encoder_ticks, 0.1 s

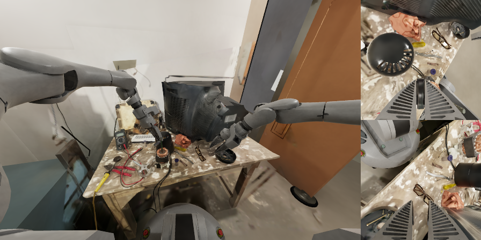R joints 47 -76 -132 -111 -12 24 38, 381 -189 131, 30 42 -86, 41 76 51, 34. L joints -41 37 121 -66 -87 65 -48, 417 152 175, -4 -43 -90, -59 -72 37, 15. Base. Camera -121 26 589, 89 -1 -45, 0 -100 1
2578,1187,545,786,1912,2323,2484,34,1587,2464,3427,1294,1054,2790,1498,15,0,0,2048

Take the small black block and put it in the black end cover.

2577,1156,544,668,1883,2220,2437,34,1635,2392,3435,1443,1088,2762,1331,10,0,0,2048
